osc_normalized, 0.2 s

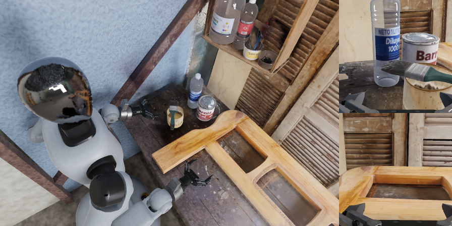R 422 -224 143, 96 14 -25, 14 -99 0, 102. L 414 214 128, 94 -17 -29, -18 -98 0, 102. Camera 45 -531 1258, 29 50 -82, 86 -52 -1

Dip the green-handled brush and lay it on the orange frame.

[-0.015, 0.071, 0.000, -0.008, 0.038, 0.061, -0.89, 0.000, 0.000, 0.000, 0.000, 0.000, 0.000, -1.00]
